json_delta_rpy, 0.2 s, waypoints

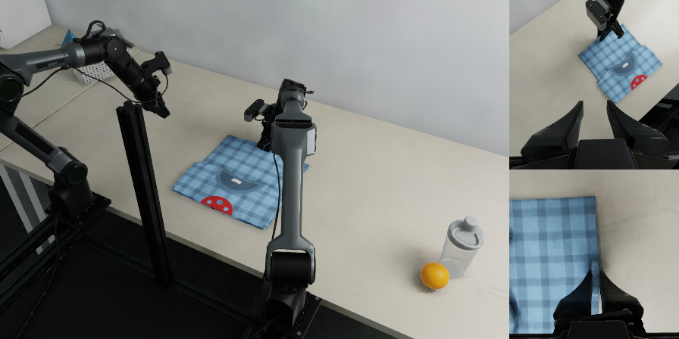R 451 -9 17, 0 30 -95, 100 -4 -1, 12. L 251 194 207, 36 -28 -89, -61 -79 1, 39. Camera -550 -531 955, 64 36 -67, 49 -87 0

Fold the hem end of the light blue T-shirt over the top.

{"right": {"position": {"x": -1.4, "y": -0.6, "z": 3.1}, "rotation": {"roll": -0.2, "pitch": 0.1, "yaw": 0.0}, "grip": 0.02}, "left": {"position": {"x": 0.0, "y": 0.0, "z": 0.1}, "grip": 0.40}}
